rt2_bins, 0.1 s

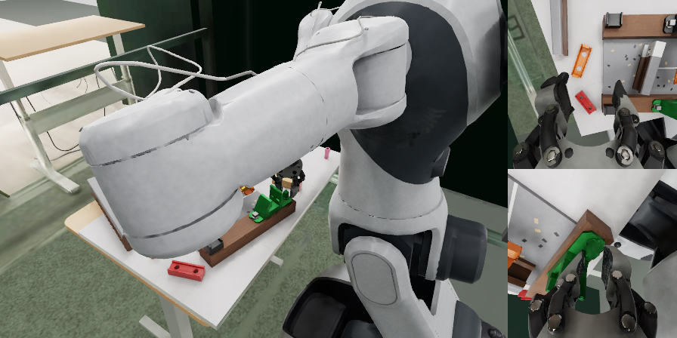R 203 6 76, -2 1 -100, -91 -42 1, 23. L 391 286 216, 49 -13 -86, -25 -97 0, 55. Camera -114 660 698, 44 -67 -60, -83 -55 0

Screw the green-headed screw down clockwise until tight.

0 128 128 128 127 127 142 204 128 128 128 128 128 128 139
